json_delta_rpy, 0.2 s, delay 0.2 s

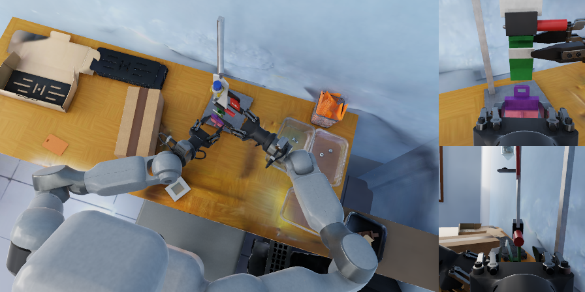R 549 -53 172, 33 94 -6, 94 -33 7, 55. L 541 -22 78, 87 -29 -41, -34 -94 -4, 58. Camera 123 -169 1282, 26 9 -96, 31 -95 0

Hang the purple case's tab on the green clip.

{"right": {"position": {"x": 1.8, "y": 3.5, "z": -0.1}, "rotation": {"roll": 0.0, "pitch": -0.1, "yaw": 0.0}}, "left": {"position": {"x": -0.4, "y": 0.6, "z": -0.1}, "grip": 0.19}}
